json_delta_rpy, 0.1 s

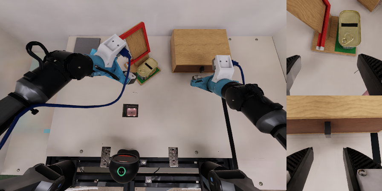R 370 -284 63, 57 -1 -82, -1 -100 1, 48. L 393 56 121, 43 -38 -82, -68 -73 -2, 92. Camera 142 -26 585, 28 1 -96, 0 -100 -1

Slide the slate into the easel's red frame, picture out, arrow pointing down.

{"left": {"position": {"x": 14.7, "y": 22.7, "z": -1.7}, "rotation": {"roll": 0.9, "pitch": 0.5, "yaw": 3.6}}}
